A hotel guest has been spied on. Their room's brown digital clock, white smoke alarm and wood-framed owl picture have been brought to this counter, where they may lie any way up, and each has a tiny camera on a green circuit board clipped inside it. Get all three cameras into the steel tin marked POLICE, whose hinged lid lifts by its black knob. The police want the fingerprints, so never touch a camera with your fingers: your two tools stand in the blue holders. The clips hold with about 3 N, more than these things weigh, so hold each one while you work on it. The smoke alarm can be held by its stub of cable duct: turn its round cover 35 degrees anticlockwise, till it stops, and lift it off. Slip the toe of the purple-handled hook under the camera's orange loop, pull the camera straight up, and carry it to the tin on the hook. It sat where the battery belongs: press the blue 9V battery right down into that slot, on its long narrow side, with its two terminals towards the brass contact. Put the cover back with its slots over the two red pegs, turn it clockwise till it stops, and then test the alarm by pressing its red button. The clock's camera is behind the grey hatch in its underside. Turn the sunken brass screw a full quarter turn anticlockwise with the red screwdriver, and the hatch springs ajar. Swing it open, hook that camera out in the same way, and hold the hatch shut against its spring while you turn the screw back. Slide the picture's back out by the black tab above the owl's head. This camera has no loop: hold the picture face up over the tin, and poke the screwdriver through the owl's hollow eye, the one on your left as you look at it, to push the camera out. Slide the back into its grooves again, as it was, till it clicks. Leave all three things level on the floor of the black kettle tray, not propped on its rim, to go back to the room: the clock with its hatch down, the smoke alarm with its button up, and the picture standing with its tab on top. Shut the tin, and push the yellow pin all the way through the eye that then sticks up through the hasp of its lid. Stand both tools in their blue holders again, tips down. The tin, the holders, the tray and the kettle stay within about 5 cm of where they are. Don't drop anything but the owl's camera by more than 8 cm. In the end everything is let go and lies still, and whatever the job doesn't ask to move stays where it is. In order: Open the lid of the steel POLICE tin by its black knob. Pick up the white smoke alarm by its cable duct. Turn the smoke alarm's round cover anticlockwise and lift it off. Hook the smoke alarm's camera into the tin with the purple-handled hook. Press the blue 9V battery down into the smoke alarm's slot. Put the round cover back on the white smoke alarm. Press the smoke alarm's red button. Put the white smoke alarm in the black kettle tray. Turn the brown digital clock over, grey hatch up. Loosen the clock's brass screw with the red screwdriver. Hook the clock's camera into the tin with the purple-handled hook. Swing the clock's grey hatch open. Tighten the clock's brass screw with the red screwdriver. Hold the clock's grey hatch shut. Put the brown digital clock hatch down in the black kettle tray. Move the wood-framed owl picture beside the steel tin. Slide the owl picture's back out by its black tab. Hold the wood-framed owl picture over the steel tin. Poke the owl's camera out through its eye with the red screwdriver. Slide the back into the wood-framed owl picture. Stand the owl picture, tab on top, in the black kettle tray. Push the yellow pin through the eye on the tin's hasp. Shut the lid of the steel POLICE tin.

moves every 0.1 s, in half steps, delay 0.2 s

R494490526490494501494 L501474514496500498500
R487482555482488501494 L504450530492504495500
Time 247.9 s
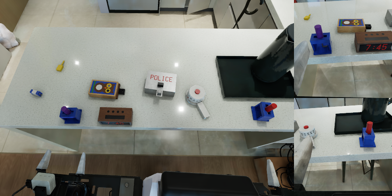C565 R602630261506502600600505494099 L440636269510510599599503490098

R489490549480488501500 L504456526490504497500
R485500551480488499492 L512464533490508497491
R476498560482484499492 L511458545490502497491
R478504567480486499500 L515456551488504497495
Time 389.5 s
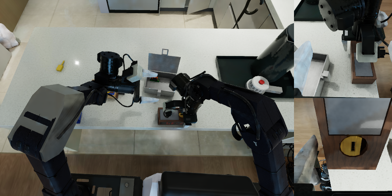C565 R540671310500600498502502600088 L510629322598522498498501400091

R520434503504512504507 L517534485500500506485
R524436503504514504500 L521538481498500506492
R520454507504512504472 L528552474498502506479
R518474505502510502471 L532564470498502508480
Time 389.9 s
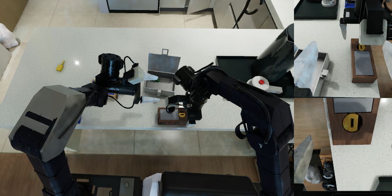C565 R542657310498600501507500600097 L512632320597524499498502400077

R514488503500508500483 L526556472496502506489
R520486503502510502474 L526558472496502506479
R524480501504512504476 L530562472498502508479
R522482501502512504487 L528556472497504508489
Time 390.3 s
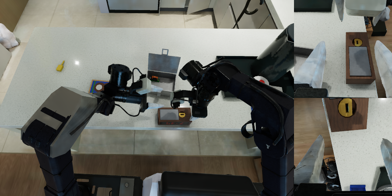C565 R545654310498600501512499599064 L516641317596527499498502400053

R536482504504520504500 L528558470497502508478
R552480503504528504500 L530562472498500508479
R550480503504524504500 L526556470497502508489
R554482503506528506500 L515534481496504506500
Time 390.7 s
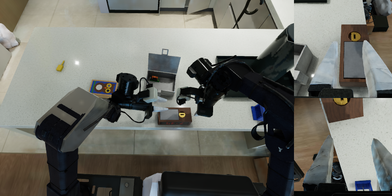C565 R550651311497600504523497597046 L521651313595532499498503400023

R562488504506534506500 L506510494
R576490501506540506500 L504502498
R576488503508540507500 L504500498
R576490501508538507500 L504500498
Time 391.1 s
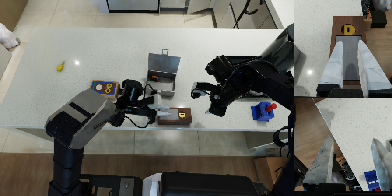C565 R561649311495600509543494590046 L523656310594535498497500400017

R576490503508540507500 L504502498
R576492501506540506500 L502502498
R576490501506540506500
R574490501508540507500
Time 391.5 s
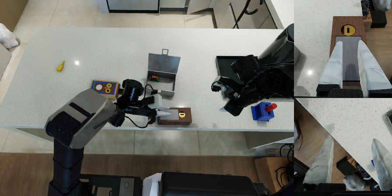C565 R576647312494599515566492575046 L523656310594535497497500400017

R574490503508540507500
R576490501508540505500
R576490503508538505500
R574490501508538507500
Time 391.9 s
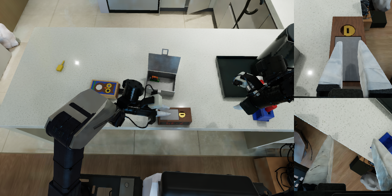C565 R590645313495598522584492554046 L523656310594535497497501400017

R576490503508540507500
R576492501506540506500
R576492503506540506500
R570500504508538505500
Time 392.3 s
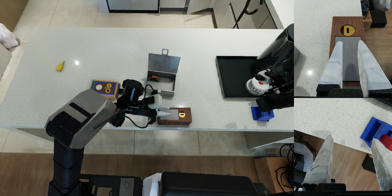C565 R605644314497596527595494529046 L523656310594535497497501400017

R562504502508532503500
R548508499506524504500
R536510500504520504500
R528512500502516504500
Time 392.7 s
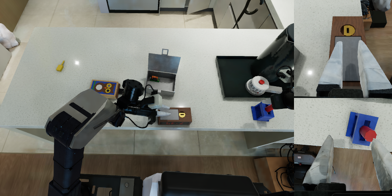C565 R617644314502595531600496506046 L523656310594535497497501400017

R524514501502512502500
R520514501502512502500
R516512499502510502500
R516510499502508502500
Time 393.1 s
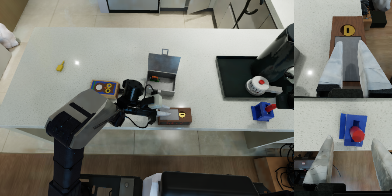C565 R623646315504594533600498495046 L523656310594535497497501400017

R516510499502508502500
R514510501500508502500
R512508499500506502500
R508504500
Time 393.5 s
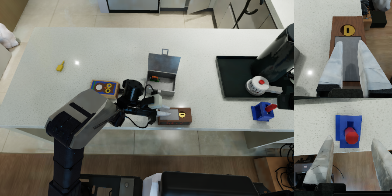C565 R625647315505594534600499491046 L523656310594535497497501400017

hold
hold
hold
hold
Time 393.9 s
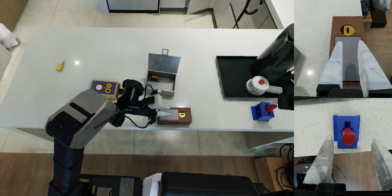C565 R627648315505594534599499489046 L523656310594535497497501400017

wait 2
L502512500
L502522500500498500500
L502526500
L500524498
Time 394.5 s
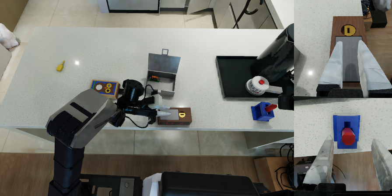C565 R627648315504594534599499489046 L523658310594534498497502400017

L500520498
L500518498
L500514498
L500512500
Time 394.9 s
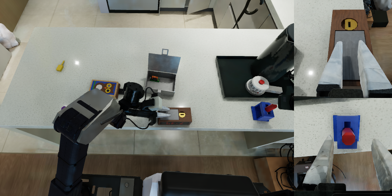C565 R627648315504594534599499489046 L523662310594534498497501400017

L500514502
L498514502500498500500
L498508500
L498508498
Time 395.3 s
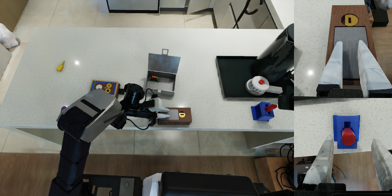C565 R627648315504594534599499489046 L524663310594534498497502400017

L498508500
L498508500
L498508498
L498508498
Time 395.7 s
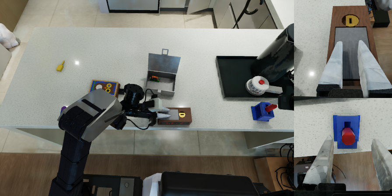C565 R627648315504594534599499489046 L524663310594533499498503400017

L498506500
L498506498
L498506500
L498506500
L498506500
L498506500
L498506498
R496518500 L498506498
R494532500 L498506500
R494528496 L498504500
R494526498 L498504498
R494524500 L500504498
R494524500500496502500 L500504498
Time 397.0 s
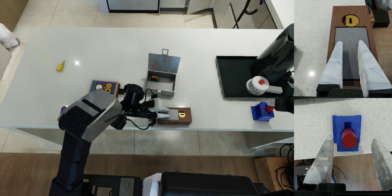C565 R627653315505594535599500488046 L524663310594533499498503400017

R494518498 L498504498
R496514500 L498504498
R498516500 L498504498
R498518500 L498504498
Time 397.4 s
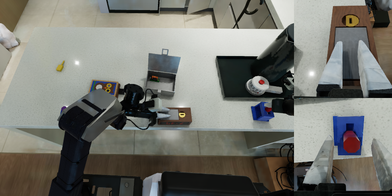C565 R626656315504593535599500488046 L524663310594533499498503400017

R496520498 L498504498
R496514498 L500504498
R498508500498498500460 L500504498
R498504500498498500460 L498504498
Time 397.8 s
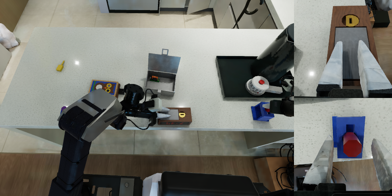C565 R626659315504594535599500488046 L524663310594533499498503400017

R498502500498498500469 L498504500
R498502500500498498481 L498504498
R498502500500498498481 L500504498
R498500500500500500481 L500504498
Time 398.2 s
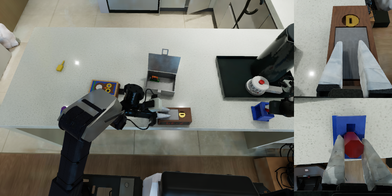C565 R626659315504594535599501489020 L524663310594533499498503400017

L498504498
L498504500
L498504498
L500504498
L500504498
L498504498
L498504498
L498504498
L498504498
L498504498
L498504498
L498504498
L500504498
R500492500500514500490 L500504498
R500484500500530500490 L498504498
R500486500500536500490 L498504500
R500486502500536500490 L498504498
R500492502500536500490 L500504498
R498492502500534500490 L500504498
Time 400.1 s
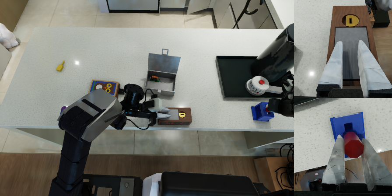C565 R626658314512594532593500464020 L524663310594533499498503400017

R498494500500534500490 L498504498
R498494502500536500490 L498504498
R498496502500536500490 L498504498
R500496502500534500490 L498504498
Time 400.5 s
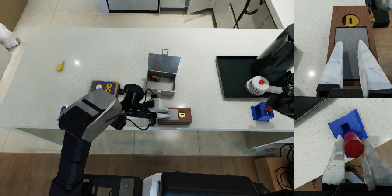C565 R627657314519594529583501444020 L524663310594533499498503400017

R500496502500534500490 L498504498
R500496502500536500490 L498504498
R498498502498536500490 L500504498
R498496502498534500490 L500504498
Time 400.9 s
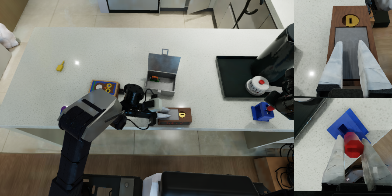C565 R627656314527594522562501421020 L524663310594533499498503400017

R498496502500534500490 L498504498
R500496502500536500490 L498504500
R500496502498536500490 L498504498
R500496502498534500490 L498504498
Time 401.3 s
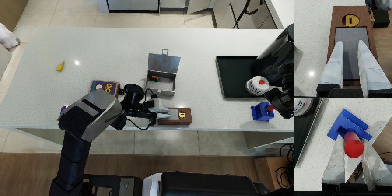C565 R627655313531594515542501409020 L524663310594533499498503400017

R502480506500520500490 L500504498
R505466510500508500490 L500504498
R504454508 L498504498
R502452506 L498504498
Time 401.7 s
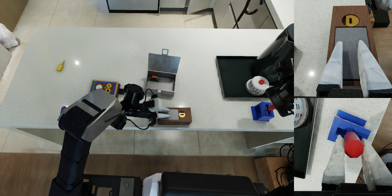C565 R627652314533594507524499403020 L524663310594533499498503400017

R502450502 L498504498
R500448504 L500504498
R492458502502496500490 L500504498
R484472503502492500490 L498504498
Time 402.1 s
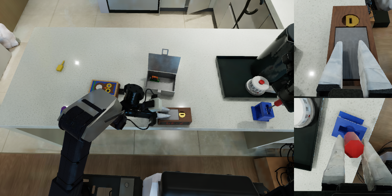C565 R627644314533594507523499403020 L524663310594533499498503400017

R460488498500482500490 L498504500
R440494498500474500490 L498504498
R426498497502470500490 L500504498
R426502497502468500490 L500504498
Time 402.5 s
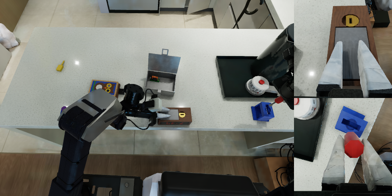C565 R620639314532594511533500406020 L524663310594533499498503400017

R442502496500474500490 L498504498
R442500496500474500490 L498504500
R434500496500472500490 L498504498
R440500496502476500490 L500504498
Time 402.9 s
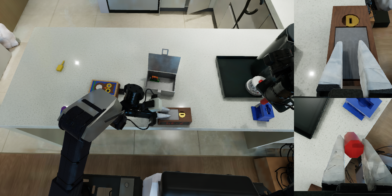C565 R609640314530594516549500413020 L524663310594533499498503400017

R440500498502474500490 L500504498
R434500496500470500490 L498504498
R440500498500474500490 L498504500
R440502498502474500490 L498504498
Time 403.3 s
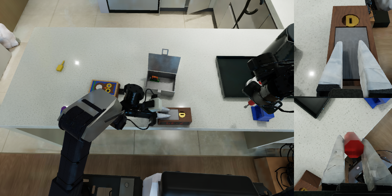C565 R595640313526594522566500425020 L524663310594533499498503400017

R432502496502472500490 L500504498
R440502496500476500490 L498504498
R440502498500474500490 L498504498
R432502498500470500490 L498504498
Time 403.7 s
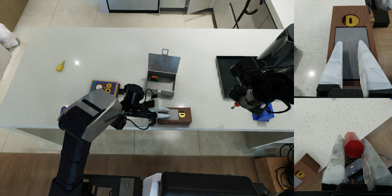C565 R584640312522594526576500436020 L524663310594533499498503400017

R438502500500474500490 L500504498
R438502500502474502490 L500504498
R432502498502472502490 L498504498
R438502498500476502490 L498504498
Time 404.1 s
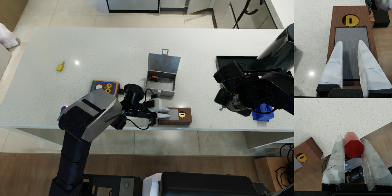C565 R573641311518594529587499450020 L524663310594533499498503400017

R436502500500474500490 L498504498
R430502500500472500490 L498504498
R438502498500476500490 L498504498
R438504496500474500490 L498504498
